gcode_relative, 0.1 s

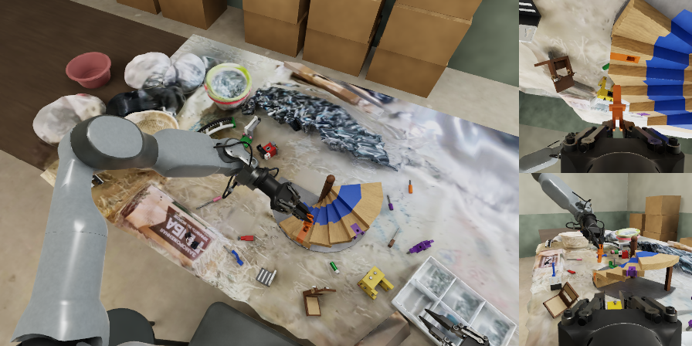R 390 -345 169, 39 89 -24, 92 -40 1, 23. L 510 -13 149, -10 -91 -40, 99 -4 -16, 15. Camera 135 -39 949, 47 23 -85, 44 -90 0

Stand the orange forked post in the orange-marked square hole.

T1 G91 G1 X0.0 Y0.0 Z0.0 A0.0 B0.0 C0.0 S24.2
T2 G91 G1 X0.9 Y-0.8 Z-7.1 A1.3 B-2.6 C-1.2 S0.0
